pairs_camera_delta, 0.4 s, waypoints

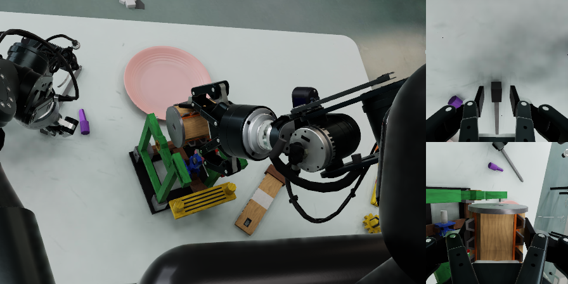R -38 -29 755, -64 -11 76, -15 -95 -26, 63. L -322 -31 891, -22 23 95, -92 -38 -12, 40. Camera 857, 27 -45 -85

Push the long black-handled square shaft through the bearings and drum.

R: position x=+0 y=+0 z=+0 rotation rx=+0.0 ry=+0.0 rz=-0.1 grip=-18 | L: position x=+0 y=+1 z=+5 rotation rx=-0.2 ry=+0.0 rz=+0.0 grip=-40
